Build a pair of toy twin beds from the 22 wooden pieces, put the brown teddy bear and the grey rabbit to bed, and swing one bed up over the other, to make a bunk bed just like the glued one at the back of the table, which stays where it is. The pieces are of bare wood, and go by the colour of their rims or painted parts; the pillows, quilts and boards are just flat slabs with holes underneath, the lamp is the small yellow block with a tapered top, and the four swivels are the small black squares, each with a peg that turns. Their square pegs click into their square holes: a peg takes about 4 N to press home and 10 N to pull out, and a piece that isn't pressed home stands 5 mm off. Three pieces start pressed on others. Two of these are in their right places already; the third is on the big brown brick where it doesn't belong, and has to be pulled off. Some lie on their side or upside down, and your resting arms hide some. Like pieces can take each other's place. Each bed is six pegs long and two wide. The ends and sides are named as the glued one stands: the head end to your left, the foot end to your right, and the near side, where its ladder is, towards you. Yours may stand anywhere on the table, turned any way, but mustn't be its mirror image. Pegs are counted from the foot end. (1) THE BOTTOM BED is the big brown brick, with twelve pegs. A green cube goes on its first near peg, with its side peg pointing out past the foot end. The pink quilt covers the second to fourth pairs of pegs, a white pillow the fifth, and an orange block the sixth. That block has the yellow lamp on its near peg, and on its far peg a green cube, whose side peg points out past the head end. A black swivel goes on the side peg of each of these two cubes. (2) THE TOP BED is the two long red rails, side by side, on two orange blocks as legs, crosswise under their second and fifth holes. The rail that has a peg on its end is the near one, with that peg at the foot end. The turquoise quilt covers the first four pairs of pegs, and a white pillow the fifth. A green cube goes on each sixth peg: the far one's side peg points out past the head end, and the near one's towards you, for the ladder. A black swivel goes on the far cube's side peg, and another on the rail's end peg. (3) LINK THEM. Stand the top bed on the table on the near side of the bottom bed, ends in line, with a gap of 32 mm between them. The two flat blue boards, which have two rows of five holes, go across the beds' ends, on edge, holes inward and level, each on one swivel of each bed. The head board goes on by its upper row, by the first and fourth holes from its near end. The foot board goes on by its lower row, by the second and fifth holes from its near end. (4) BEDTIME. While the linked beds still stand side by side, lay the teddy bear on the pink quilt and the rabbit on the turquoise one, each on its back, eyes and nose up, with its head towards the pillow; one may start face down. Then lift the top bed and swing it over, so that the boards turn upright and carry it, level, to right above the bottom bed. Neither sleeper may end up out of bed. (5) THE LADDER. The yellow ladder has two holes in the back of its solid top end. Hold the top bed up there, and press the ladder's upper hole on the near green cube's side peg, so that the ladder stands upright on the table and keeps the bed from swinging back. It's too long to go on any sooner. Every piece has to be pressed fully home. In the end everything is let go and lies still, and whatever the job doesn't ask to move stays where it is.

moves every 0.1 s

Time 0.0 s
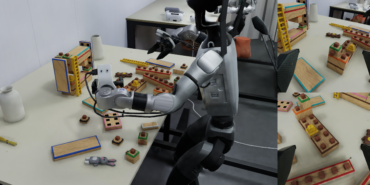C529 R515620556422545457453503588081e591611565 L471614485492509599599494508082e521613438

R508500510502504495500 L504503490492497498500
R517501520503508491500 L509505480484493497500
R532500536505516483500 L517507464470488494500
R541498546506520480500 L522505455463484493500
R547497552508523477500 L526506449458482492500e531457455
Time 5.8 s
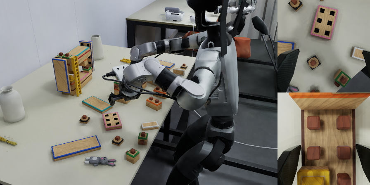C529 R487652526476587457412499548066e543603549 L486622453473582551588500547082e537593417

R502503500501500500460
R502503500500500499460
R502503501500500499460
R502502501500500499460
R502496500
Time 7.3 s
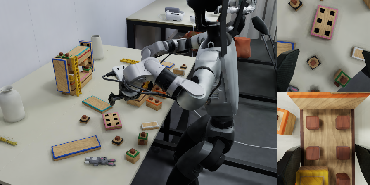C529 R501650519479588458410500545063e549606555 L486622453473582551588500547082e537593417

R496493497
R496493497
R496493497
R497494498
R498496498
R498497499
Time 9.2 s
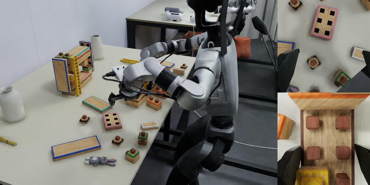C529 R499651518478586455410499543068e549607555 L486622453473582551588500547082e537593417

R501504501501500500508
R501504502
R501504502
R502504501
R503495503
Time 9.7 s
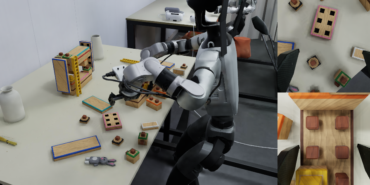C529 R499651518477587456410499544072e549607555 L486622453473582551588500547082e537593417

R503485504
R503477504
R503474503
R503483500
R502492499
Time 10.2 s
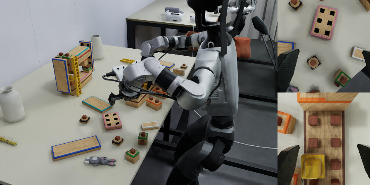C529 R500644520477587457410497544072e549603557 L486622453473582551588500547082e537593417

R501497499
R501497499
R501497499
R500498499
hold
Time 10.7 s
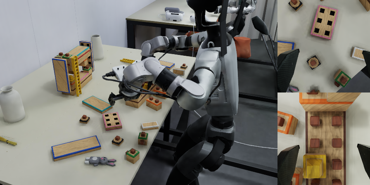C529 R500644520477587456410498544072e549603557 L486622453473582551588500547082e537593417

hold
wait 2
R502496501505492504500 L502502514501507500500
R504492501509484509500 L503504527501513500500
R509488502518469515500 L507509550502524500500
R511487502524460518500 L511515565502532498500
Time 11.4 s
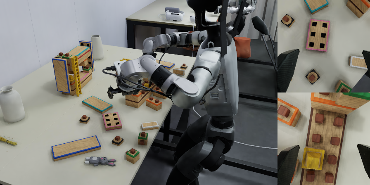C529 R501639520476589462404483521072e550598559 L485621465479579557595503530082e532594421

R513489503529454517500 L514521575502537497472
R514493501531452515500 L516527575500538495472
R515497504533453512500 L515530572498538495484
R515500506535454510500 L513526571498538498500
R514503506537456507481 L509519556499531500500
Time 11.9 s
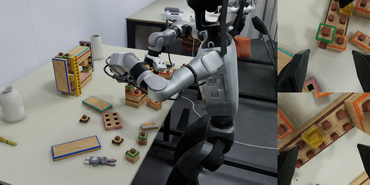C529 R507634520474596489422472444068e549587560 L491628501517576563596501473054e515600440

R513505507539457505481 L506514543499525501500
R511508507534465503488 L503509522499514500500
R508509507528474502500 L500504509499506501500e495491509
R504507506516486501500 Le498491499
R501504504507494501500e497494496 L503497505
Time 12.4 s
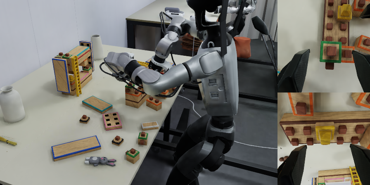C529 R511636521468594514456499410053e544583555 L491632507526577558591500459054e511599449

R500502503e500495499 L505498506
R500502502 L503497505
R502504502 L502497504
R501503501 L501497503
R501502501 L501499502
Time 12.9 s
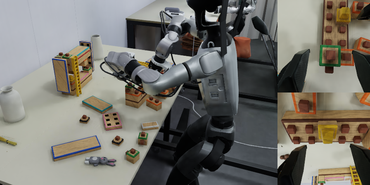C529 R511636521468593516456500410053e545582555 L492631508527577558590501457054e511599449

hold
hold
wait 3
R499507500 L501506502
R498513500 L502512504
R496520500 L503520505
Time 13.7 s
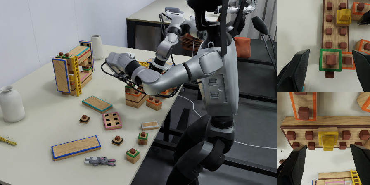C529 R512640521469594515456500410053e544583555 L493633510528576559590501456054e511600450

R494523502 L503526505
R495520502 L501523504
R495514502 L500518502
R496507502 L499511500
R496504502 L499508499e499497500
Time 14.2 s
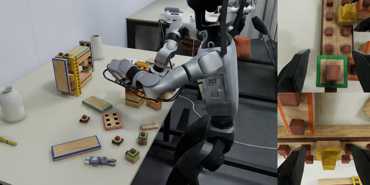C529 R511647521469594515456500410053e543588554 L494640512527576559590501457054e512604451

R497502501 L499505498e499496500
R498501500 L500503498
R499500500500499500460 L499501498499500500460
R499499500500499500460 L498501498499500500460
R499499500500499500460 L498501498499500500461
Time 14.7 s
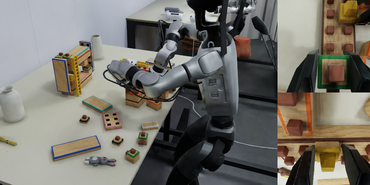C529 R511648521469594515457499410031e543588554 L494641512527576558590501456031e511603451

R499499501500500500469 L499501498500500500470
R499499501500500500469 L499501499499500500470
R499499501500500500470 L499501499499500500470
hold
hold
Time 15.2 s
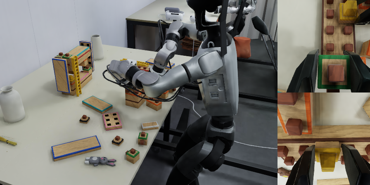C529 R510648521468594514457499410030e543588554 L493641512528577558590501456031e511603451

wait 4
R496496500500501503490 L501509495497499499490
R492492500500501505490 L501517491494498499490
R489489500500501506490 L501520489494498499490
R485486501501500508490 L501522488493498499490
R486487501500500508490 L501521488493498499490
R487488500500501507490 L502521489493498499490
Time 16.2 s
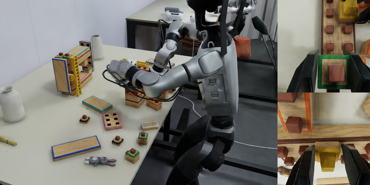C529 R510647521468594514457499410031e543587554 L493641512527577558590501456031e511603451

R487488500500501507490 L502521489493498498490
R487489500500501507490 L502521489493498498490
R495486500500501503490 L502512494496498499490
R503483500500500499490 L502503499500499499490
R503485500 L502504498
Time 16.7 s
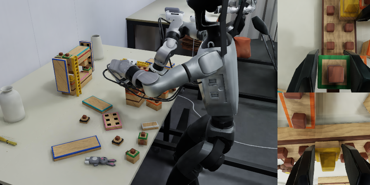C529 R511645522469594515457501410031e543586554 L494640512528577558589502455032e511603451

R500489499 L501506497
R497493498 L500508495497499499490
R496495498 L500509495497498499490
R496495497 L499509495497498499490
R496495498 L500509495498498499490
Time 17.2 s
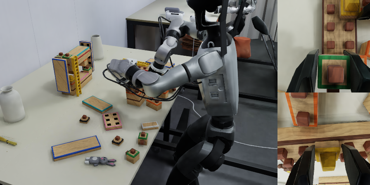C529 R511644522470594515457501410031e544585555 L494640512528576558589501455031e511602451

R496495498 L499509495498498500490
R497496498 L500510495497498500490
R497497498 L500511495497498499490
R497498498 L500511495497498499490
R497498498 L500511495497498499490
R498499499 L500510495497499499490
R498499498 L500510495497499499490
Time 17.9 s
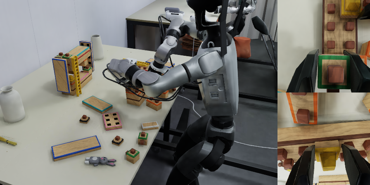C529 R511643522469594515457501410031e544585555 L493640512528576559590501456031e511602451

L501510495497499499490
L501510496
L501510496
L501510496
R500503500 L501507497
R499505500 L501505498499500500490
R498510500 L501505498
R498514500500500500490 L502505499
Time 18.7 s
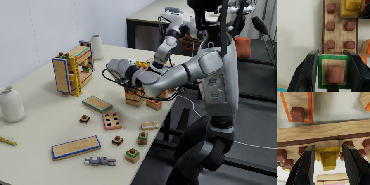C529 R510643521467593514457499410031e543585554 L492640511526577558590502457031e511602451

R500515501 L504504500
R502514502 L505504501
R504512503 L506503502
R505510503 L507502503
R506509503 L507501503
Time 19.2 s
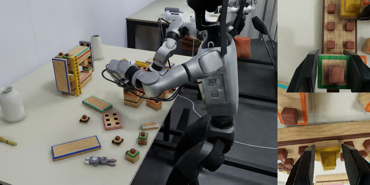C529 R509645521466593514457498410031e543587554 L491641511525578558591502458031e511602451

R506508503 L507501503
R505508503 L506501503
R505508503 L505500502
R505507503 L505500501
R504506502 L505500501
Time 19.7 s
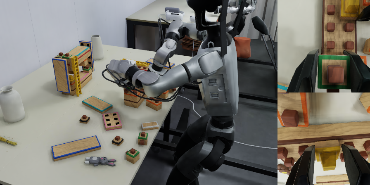C529 R509646521466593514457498410031e543587554 L492641511525578558591502458031e511602451

R504505502 L504500501
R504505502 L504500501
R504504502 L504500501
R504503501 L503500500
R504502501 L503500500
R503502501 L503500500
R503502501 L503500500
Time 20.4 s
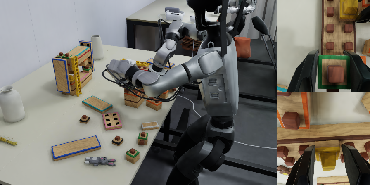C529 R509647521467593514456498410031e543587554 L492641511526577558590502457031e511603451

R502501501 L502500500
R502501501
hold
R501500500500501500523 L501500499500500499524
R501500500500501500523 L501500499500500499524
R500500500500501501519 L498500500500499501519
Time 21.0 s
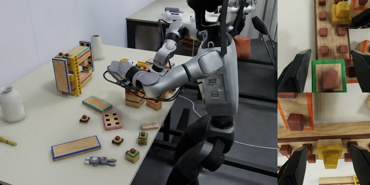C529 R510647522468593516455500411050e543587554 L496642512531576557589497454053e511603451

R499500498 L491498500500497504500
R499500498 L492498499500497504500
R499500498 L493498499500498503500
L496498500
L496498500
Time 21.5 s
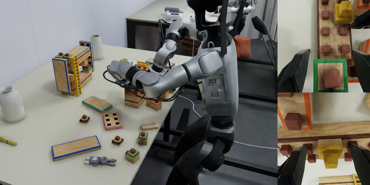C529 R509647522467593515455499411052e543587554 L494641511529577557590499456054e511603451

L498498500
R501491499 L497490498
R502482498500499499500 L496482497
R503475499 L497477495
R505474500 L499477494
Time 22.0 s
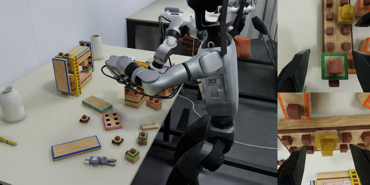C529 R509641521466593514457498410052e543585554 L491635510526578558590502457054e511600450

R504483500 L501485496
R503492500 L502492499
R501497501 L503498500
R501497502 L502499501
R500498502 L502499501
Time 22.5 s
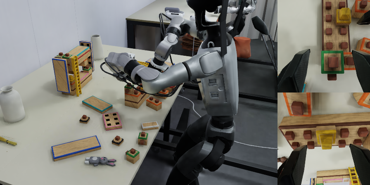C529 R510639520467593514457498410052e544583555 L491633509526578557590501457054e510598450

R500498502 L502499500
R500498502
hold
hold
hold
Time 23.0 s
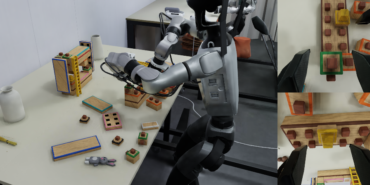C529 R510638521467593515456499410052e544582555 L492633510527577558590501457054e511598449

hold
R499498502500491500500 L500494501499501510500
R498497504500482500500 L501489502498503519500
R497497507500467500500 L502484504498506535500
R496499508501457499500 L503482506498509546500
R496503511503450499500 L504484506500513551500
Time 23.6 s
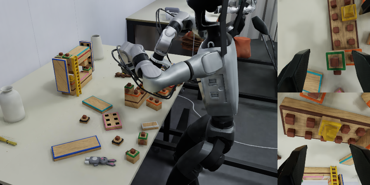C529 R509636523463593500494498400052e549579559 L493626511498583555578535449054e512594444

R497507511503447499500 L505486508502516552500
R498509514503450499500 L503488508504520551500
R498509516504453499500 L504490508504524549500
R497511515504457499500 L505493508504528547500
R497512516504460500500 L506494508504531545500
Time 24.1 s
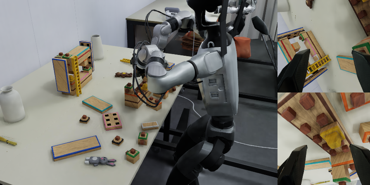C529 R508639527473593476562498422052e551578561 L493620514462563567515576437054e515591437

R495513515503461501522 L508496509503535543500
R495515513503460501522 L510498509501538541500
R495514513503468502513 L511503508498542537500
R498512509502475501500 L510507506496542535500
R500508506501487500500 L509512504491544532500
